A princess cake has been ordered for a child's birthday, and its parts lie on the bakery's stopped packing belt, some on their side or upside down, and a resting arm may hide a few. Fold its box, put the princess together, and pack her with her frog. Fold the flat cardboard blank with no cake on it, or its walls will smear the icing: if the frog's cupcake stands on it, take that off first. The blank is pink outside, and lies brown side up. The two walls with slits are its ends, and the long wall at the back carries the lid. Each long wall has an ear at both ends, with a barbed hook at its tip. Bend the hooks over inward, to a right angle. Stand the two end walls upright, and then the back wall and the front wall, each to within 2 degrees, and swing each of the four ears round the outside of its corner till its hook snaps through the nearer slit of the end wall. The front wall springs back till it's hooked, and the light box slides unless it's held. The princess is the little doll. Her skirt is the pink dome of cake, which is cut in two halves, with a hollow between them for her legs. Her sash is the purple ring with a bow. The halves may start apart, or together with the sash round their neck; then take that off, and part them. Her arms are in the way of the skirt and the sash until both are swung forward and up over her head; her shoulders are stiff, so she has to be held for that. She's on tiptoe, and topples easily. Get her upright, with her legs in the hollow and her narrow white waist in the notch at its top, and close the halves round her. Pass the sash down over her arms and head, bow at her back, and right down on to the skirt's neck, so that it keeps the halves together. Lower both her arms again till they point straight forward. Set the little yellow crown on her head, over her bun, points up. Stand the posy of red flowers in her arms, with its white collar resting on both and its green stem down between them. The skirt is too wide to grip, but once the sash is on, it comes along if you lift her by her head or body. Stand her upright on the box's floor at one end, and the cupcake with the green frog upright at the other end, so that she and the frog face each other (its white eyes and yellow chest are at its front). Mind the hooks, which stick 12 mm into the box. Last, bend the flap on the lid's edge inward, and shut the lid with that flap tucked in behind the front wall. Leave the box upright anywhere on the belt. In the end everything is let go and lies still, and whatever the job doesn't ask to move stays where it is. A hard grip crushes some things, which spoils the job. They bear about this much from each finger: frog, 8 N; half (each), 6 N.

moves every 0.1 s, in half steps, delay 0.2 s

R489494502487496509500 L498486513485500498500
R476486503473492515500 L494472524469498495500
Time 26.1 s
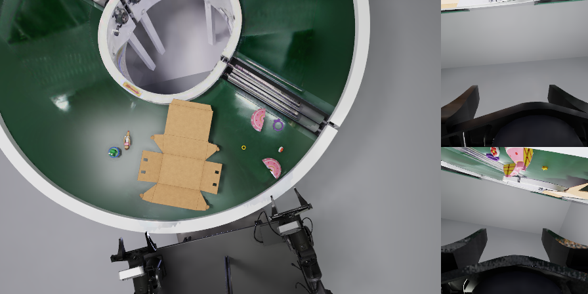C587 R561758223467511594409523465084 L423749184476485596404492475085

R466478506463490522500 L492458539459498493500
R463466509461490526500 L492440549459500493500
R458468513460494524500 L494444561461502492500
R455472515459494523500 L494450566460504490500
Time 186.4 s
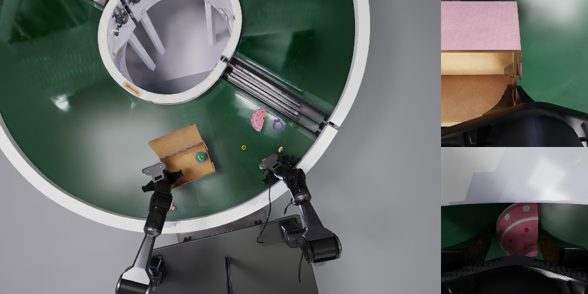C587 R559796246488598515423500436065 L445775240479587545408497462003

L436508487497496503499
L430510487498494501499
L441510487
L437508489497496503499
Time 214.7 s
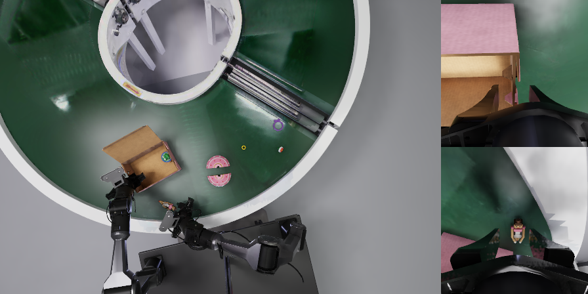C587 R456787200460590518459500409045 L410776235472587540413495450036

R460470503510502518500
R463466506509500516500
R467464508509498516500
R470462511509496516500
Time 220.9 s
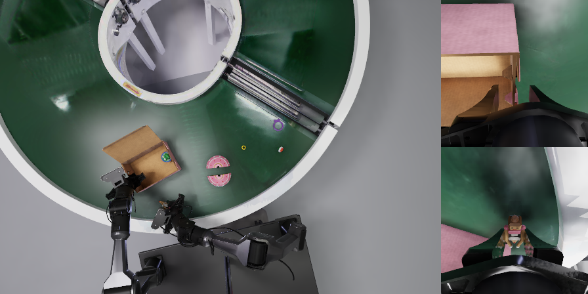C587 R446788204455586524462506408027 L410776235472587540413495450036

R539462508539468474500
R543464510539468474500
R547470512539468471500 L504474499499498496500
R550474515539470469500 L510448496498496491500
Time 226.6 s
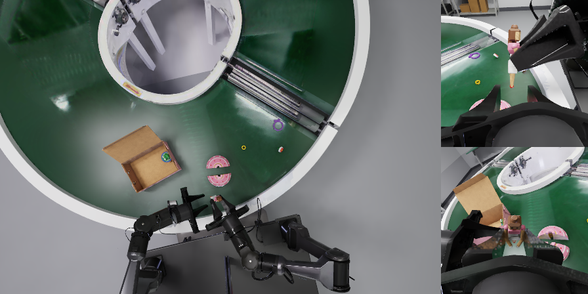C587 R497740219449540576584542534027 L489745216587541527527506404032

L520504514505498503500
L513500512505498503500
L512498511
L512498511505498503500
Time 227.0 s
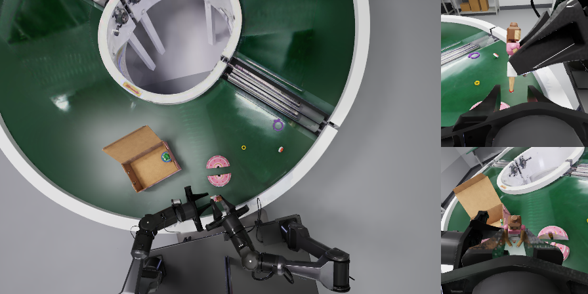C587 R497740219449540576584542534027 L492747217587542527527507404032

L515498511507498502500
L516498512507498502500
L512496511505498503500
L507494508
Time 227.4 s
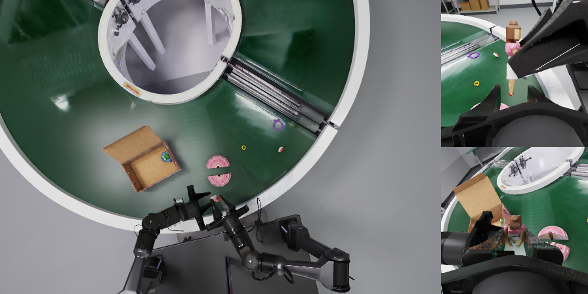C587 R497740219449540576584542534027 L495748218586542528528507404032

L502492506
L501490504
L501490504
L501490504
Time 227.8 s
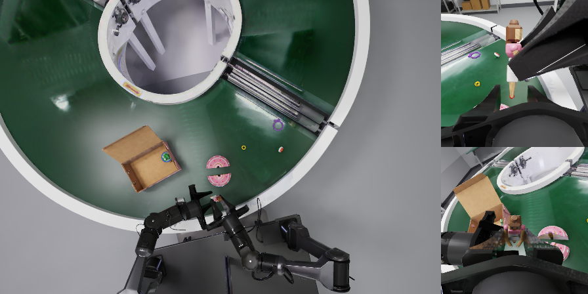C587 R497740219449540576584542534027 L496749218586543529528508404032

L501492504
L501494502
L500498500
hold
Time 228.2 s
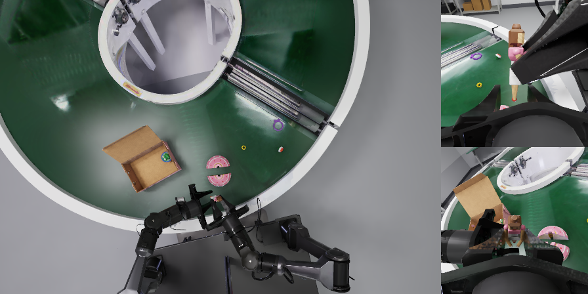C587 R497740219449540576584542534027 L496748219586542530528509405032

hold
L499498498502502499469
L499498498502500499469
L499498498502500499483
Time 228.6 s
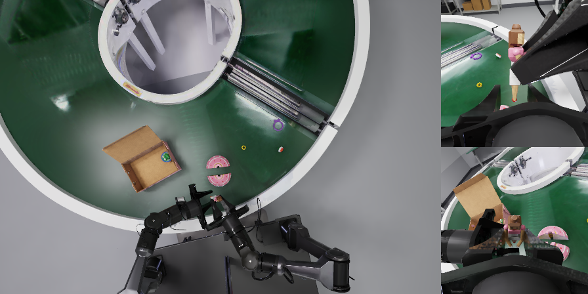C587 R497740219449540576584542534027 L496748219585543530528509405025

L500498497500502500495
L500498500500500500495
L502498499500500500495
L500498497
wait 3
L497498505512506505495
L495496512524512509495
L496494517534518515495
L496492520539520517495
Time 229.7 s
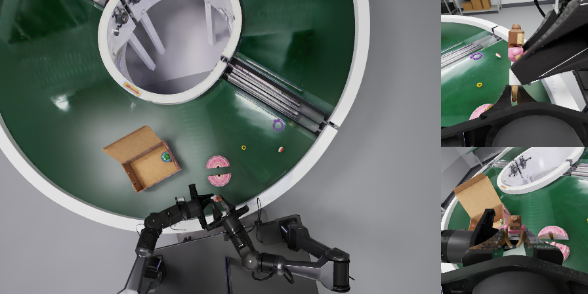C587 R497740219449540576584542534027 L496748219585543530527511404006

L497490518539520517495
L499490520539520517495
L499490520539520517495
L499488520539520517495
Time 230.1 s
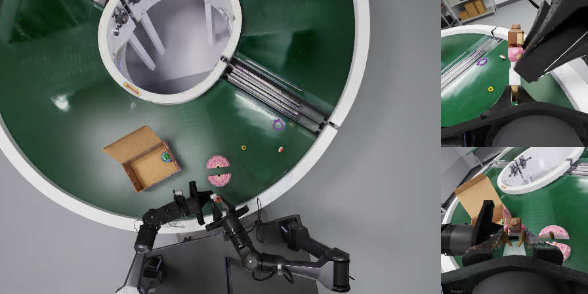C587 R497740219449540576584543533027 L495747222584545530516532406006

L500486518539518517495
L500486518537518515495
L500484518539518517495
L500484518540520515495
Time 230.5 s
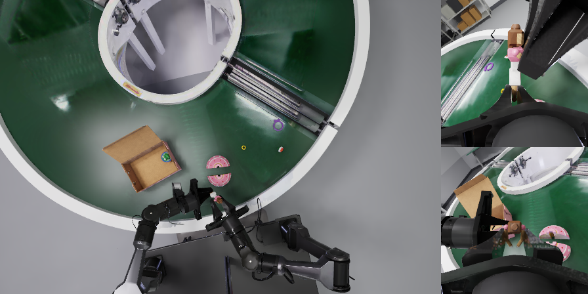C587 R497740219449540576584544533027 L494746225583547530503550414006

L502482517540520515495
L502480517540518515495
L502480514539518517495
L502478514539518517495
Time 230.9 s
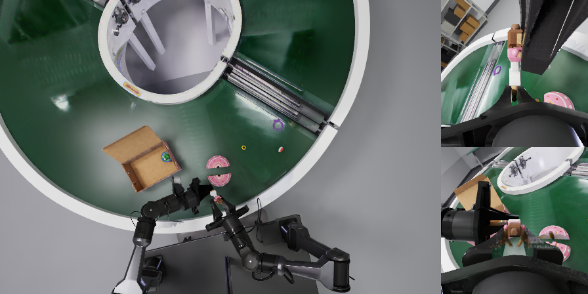C587 R497740219449540576584543533027 L494744227582548531489566426006

L505478514539518517495
L505478514539518517495
L505478514540518515495
L505476514540516515495
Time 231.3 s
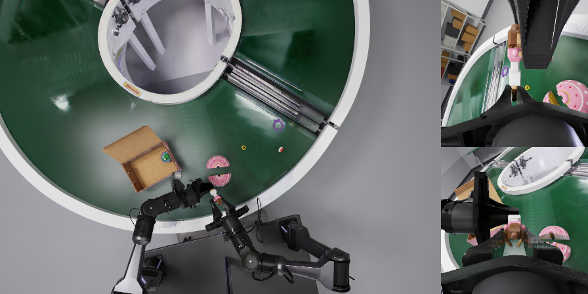C587 R497740219449540576584543533027 L495741229581550532475577442006

L505476512540516515495
L505474512540516515495
R501504502 L505474512541516517495
R503502503 L508474512541516517495
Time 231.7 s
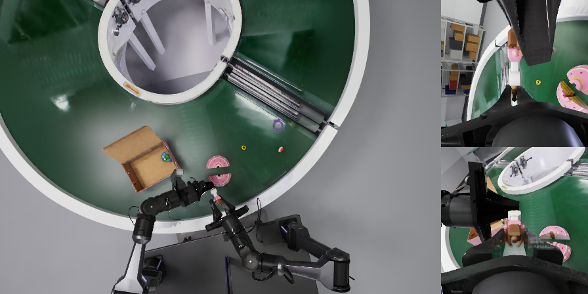C587 R496740219449540576584543534027 L495738231580550533463584461006

R503502503 L508472509541516517495
R504502502 L508472509541514517495
R503502500 L509472508541514517495
R504502502 L511472506543514516495
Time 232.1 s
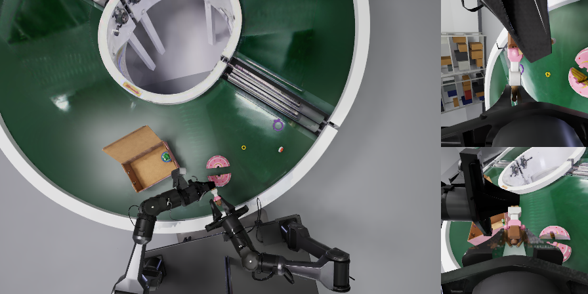C587 R496740219449540576584543534027 L496736232579551534453586482006

R504502502 L511472506543516516495
L511472504544516517495
L511470504544514517495
L511470501544514517495
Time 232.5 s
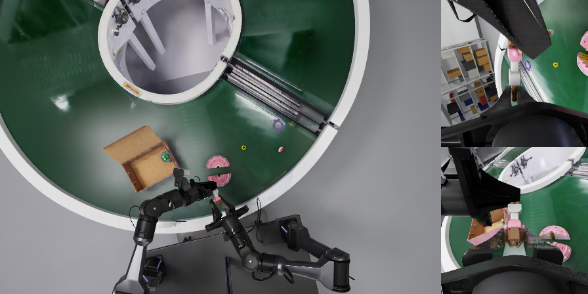C587 R496740219449540576584543534027 L498733232578551536445583504006

L511470501546514516495
L511468498547514517495
L511468498547514517495
L511468498547514517495
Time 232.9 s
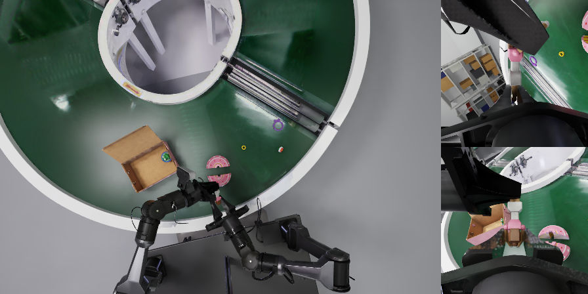C587 R497740219449541576584542534027 L500731231578550537439575525006

L512468495547514517495
L513470494549514516495
L512470492549514516495
L512472492547514515495
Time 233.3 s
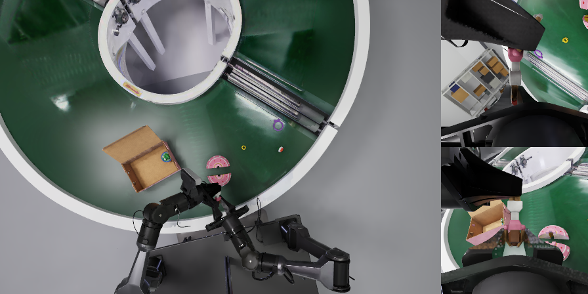C587 R497740219449541576584542534027 L501729230577550539437563545006

L512474492546514516495
L512474492546514516495
L512476489546514516495
L512478489546514516495
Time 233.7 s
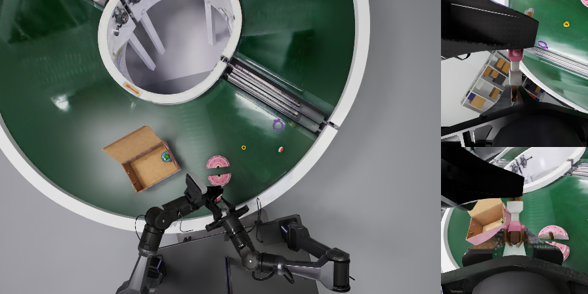C587 R497740219449541576584542535027 L503727228578548541438546564006

L512478489546514516495
L512480487546514516495
L512482487544514514495
L509484486544512514495
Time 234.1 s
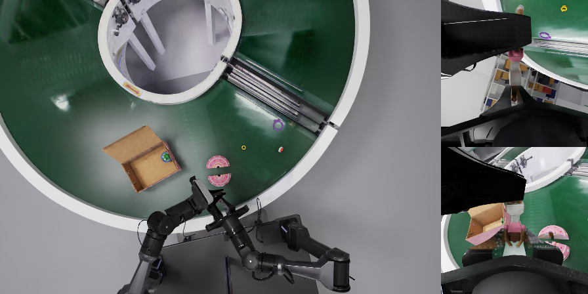C587 R497740219449541576584542535027 L505725225578547542443525578006

L508484493533506508495
L504486499521502503495
L503486503513498499495
L504486505510496499495
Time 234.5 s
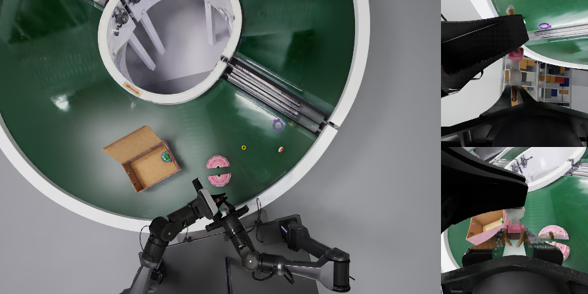C587 R496740218449541576584542535027 L506725223578545543449507586006

R500498503498502501516 L502486506510496499495
R500498503498502501516 L504486505510496499495
R497498500498500501510 L501488507509496498495
R488500489497494503500 L495492518507492499495
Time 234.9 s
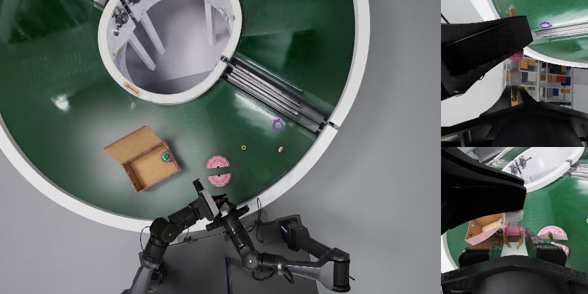C587 R498740220450540577585541533037 L507724221579545542451506587006

R488500489497494503500 L493494519506492498495
R488500489498494501500 L495494518504494499495
R489498491498494501500 L493498519491490492495
R492494491 L490500519475486487495
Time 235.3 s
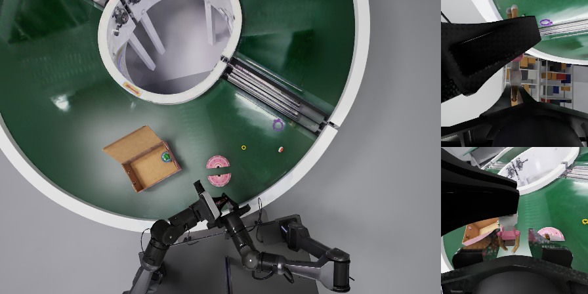C587 R498740220452541578585541532042 L507723222579544544450505586006

R493494492 L488502523463482482495
R498492494 L490506525456480480495
R500490494 L490510522455480478495
R500490494 L491512521455482478495
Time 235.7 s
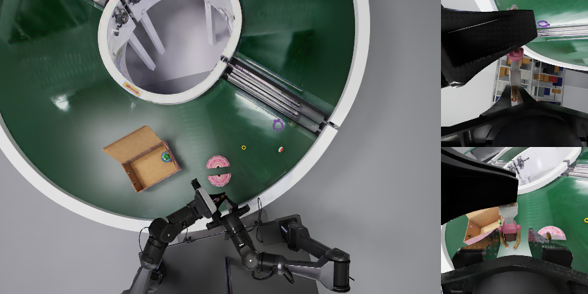C587 R498740220451541577585541532042 L506723224578544545444516581006

R502488496 L490512519455482478495
R502488496 L490512516455482478495
R502488496 L489512515455484478495
R503488497 L491514514455484478495
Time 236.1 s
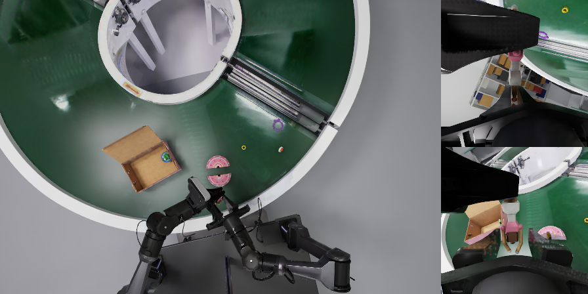C587 R498740219450541576585541533042 L504724227577546545437539567006

R505488496 L489514512455484478495
R505486496 L491516511455484478495
R506486498 L491516508455484478495
R506488498 L491520505455484478495
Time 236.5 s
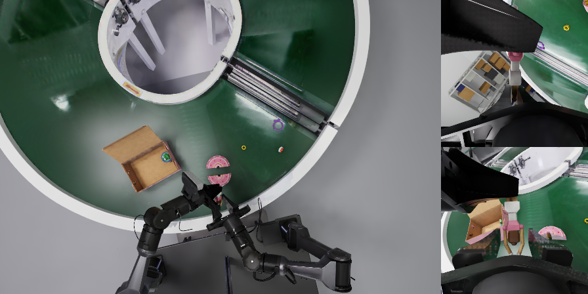C587 R498739219450541576585542533042 L502726230577547543436559548006

R504490499 L494516500466492485495
R504490499 L495520497467494486495
R504490499 L496520495466494485495
R504490499 L496520495468494485495
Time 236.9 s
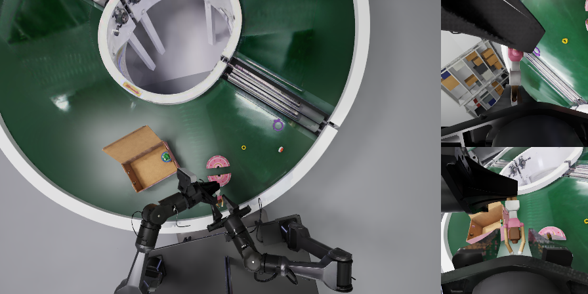C587 R498738219450541576584542533042 L500728232576548543438572529006

R504490499 L496520495466492485495
R504490499 L495522494464492483495
R504490499 L496520493466492485495
R504492499 L499516493475498487495
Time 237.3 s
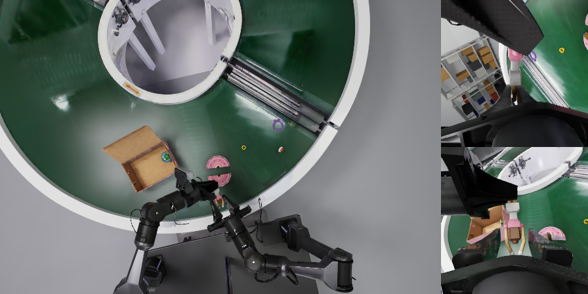C587 R498737219450541576585542533042 L498730233577549541441579515006

R504492499 L502510490485502492495
R503494500 L505508490490504495495
R503494500 L504506489492506497495
R502496499 L504506489492506497495
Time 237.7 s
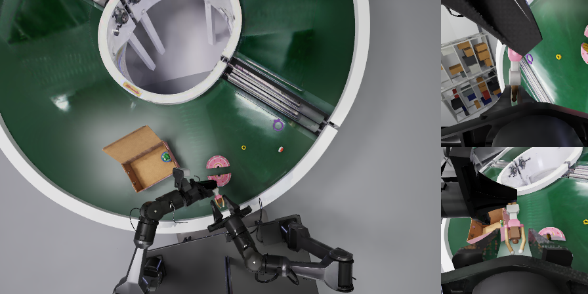C587 R499737219450541576584542533042 L498731233577550541444583504006

R502496499 L504506489492506497495
L503504492493504495495
L503504495495504497495
L502502496
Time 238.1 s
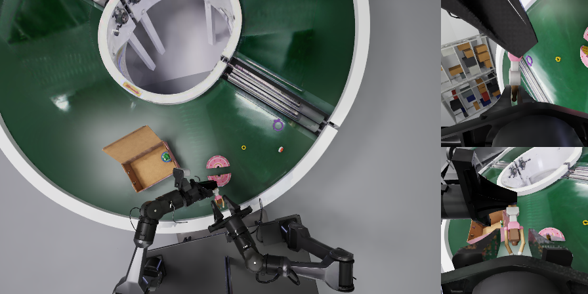C587 R499736219450541576584542534042 L498732232578550539445583503006

hold
hold
hold
hold
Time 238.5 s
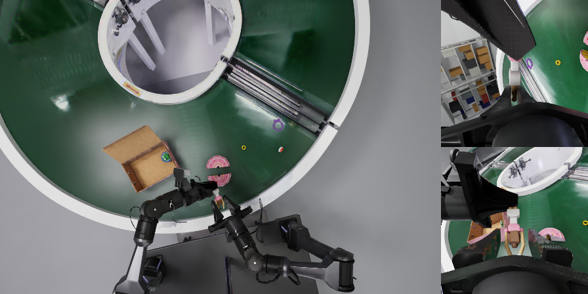C587 R499736219450541576584542534042 L498732232578550537446584502006

hold
R500498500 L497506500488494495495
R500496500 L494512500474488488495
R503494500 L492520499464482483495
R503494500 L490524498460480482495
R506494500 L492524497457480481495
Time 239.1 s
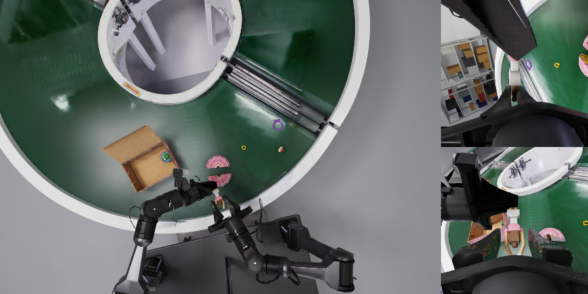C587 R499736219449541576584542534042 L497733232579550537449586494006

R504496502 L492522497459480480495
R503494500 L493520495459480480495
R503494500 L493520492459480480495
R503494500 L494520490459480480495
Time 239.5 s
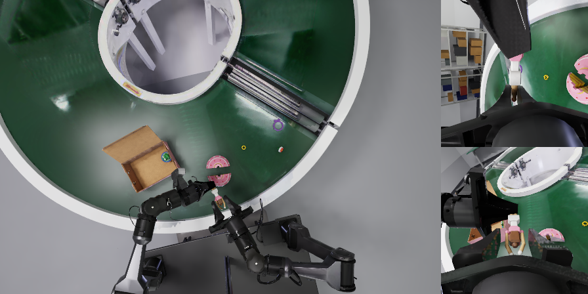C587 R500735219449541576584542534042 L496737231580550534460586469006

R503494500 L495518488459480480495
R503494500 L495516486460482482495
R503494500 L497510481460482482495
R503494500 L499510480459482480495
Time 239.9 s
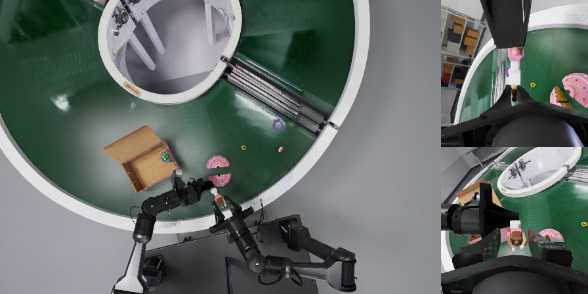C587 R500733219450541576584542534042 L495741231581549532473580446006

R503496500 L500510479459482480495
R503496500 L502508477462484480495
R503496500 L502506477464486481495
L503502479471490485495
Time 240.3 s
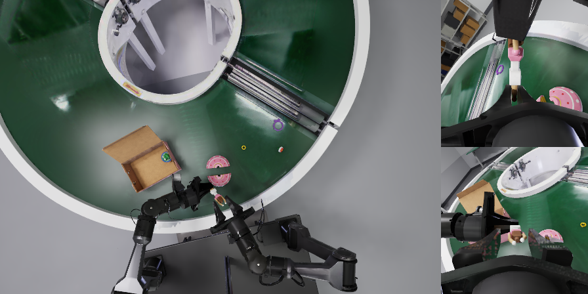C587 R501733219450541576584542534042 L494744229582549531488567427006

R500496500 L504502478471490485495
R500496500 L505504475470490484495
L506504473471490485495
L507502478481496490495
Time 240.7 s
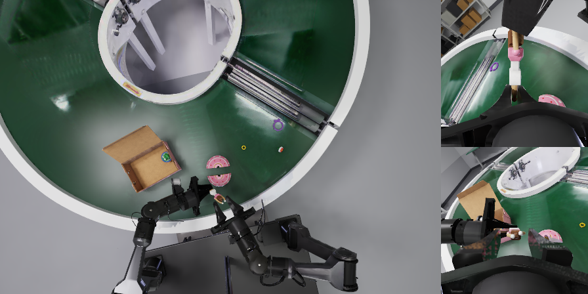C587 R501732219450541576585542534042 L494746227582547531500555417006

L508498482489502494495
L510496484496504495495
L510494484497506497495
L510496484497506497495
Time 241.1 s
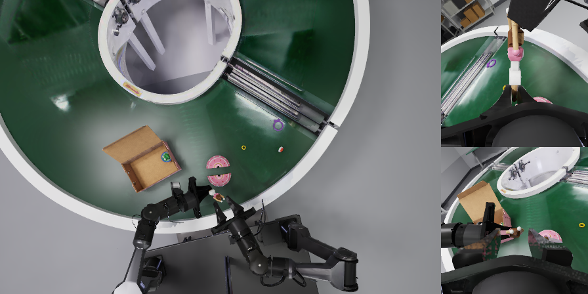C587 R501732219450541576585542534042 L493746226582547532507547412006

L510496484497506497495
L508496485497506497495
L507496486497506497495
L506498489
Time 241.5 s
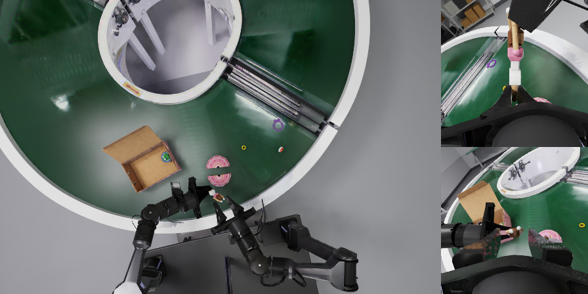C587 R501732219450541576585542534042 L493746226583546532508547412006

L505500493
hold
hold
hold
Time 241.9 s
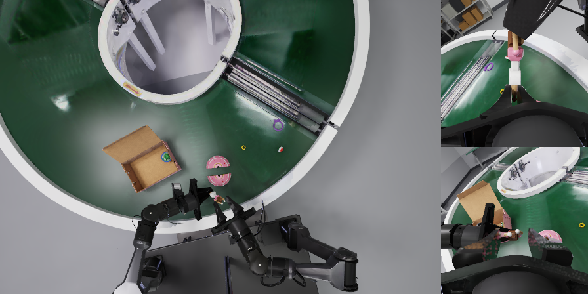C587 R501732219450541576585542534042 L494746225584546530506546411006

hold
R500500500500500500495
R500500500500500500495
R500500500500500500491
R500500500500500500491
R500500500500500500491
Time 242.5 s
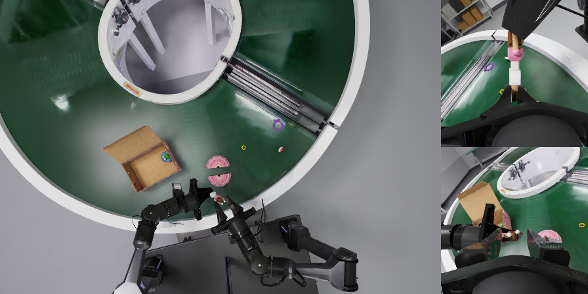C587 R502731219450541576585542533037 L494746224584546530506546411006

R500500500500500500491
R500500500500500500491
R500500500500500500491
R500500500500500500495
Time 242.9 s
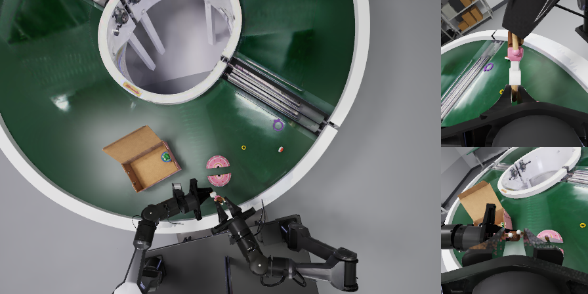C587 R501731219449541576584542534027 L494746224584546530506546411006

R500500500500500500495
R500500500500500500495
R500500500500500500505
hold
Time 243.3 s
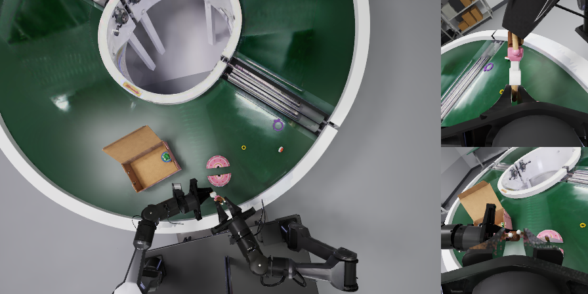C587 R501731219449541576584542534027 L494746224584546530506546411006

hold
L498500501500500500523
L498500501500500500523
L498500501500500500517
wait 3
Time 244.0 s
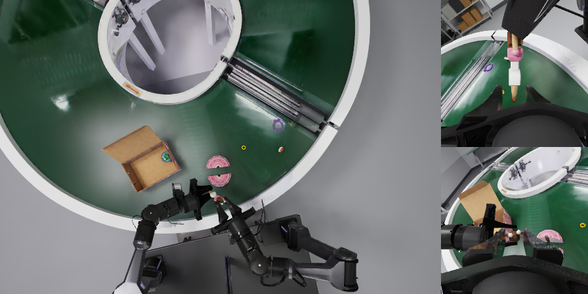C587 R501731219449541576584542534027 L494746224584546529506546411028

hold
L486508502
L471514504
L463520506
L458524507
L460528506
